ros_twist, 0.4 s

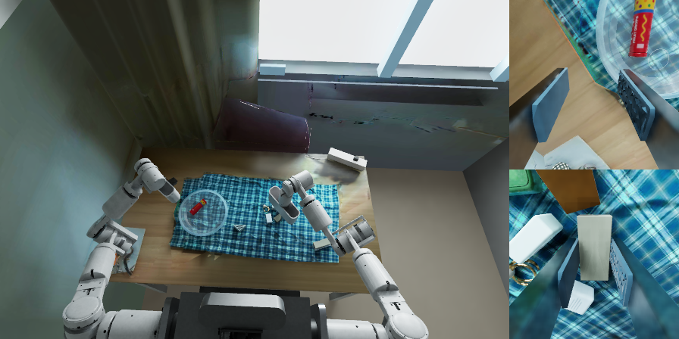R 482 -132 21, 1 0 -100, -77 -64 -1, 25. L 512 354 133, 8 -6 -99, -63 -77 -1, 41. Camera 22 -21 1288, 49 1 -87, 4 -100 1

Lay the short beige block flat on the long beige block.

right_twist: {linear: {x: 0.000, y: 0.005, z: 0.022}, angular: {x: 0.00, y: 0.00, z: 0.00}}
right_gripper: {position: 0.000}
left_twist: {linear: {x: 0.000, y: 0.000, z: 0.000}, angular: {x: 0.00, y: 0.00, z: 0.00}}
left_gripper: {position: 0.041}
